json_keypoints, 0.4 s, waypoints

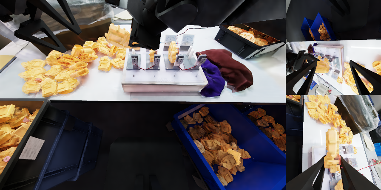R 510 57 780, 48 58 -66, 85 -13 50, 34. L 440 206 816, -15 -55 -82, 11 82 -56, 87. Base. Camera 219 27 935, 50 0 -86, 0 -100 0
{"right": {"points": [452.6, -11.8, 860.0, 486.8, 60.6, 766.7, 532.7, 53.9, 793.8]}, "left": {"points": [458.5, 271.4, 915.0, 445.7, 249.3, 786.2, 434.4, 162.0, 846.4]}, "base": [0.0, 0.0, 0.000]}

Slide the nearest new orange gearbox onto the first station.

{"right": {"points": [464.0, 20.2, 876.8, 509.4, 72.8, 777.4, 538.3, 55.6, 787.7]}, "left": {"points": [431.8, 311.0, 910.4, 431.7, 285.8, 781.2, 430.9, 197.7, 843.5]}, "base": [0.0, 0.0, 0.001]}
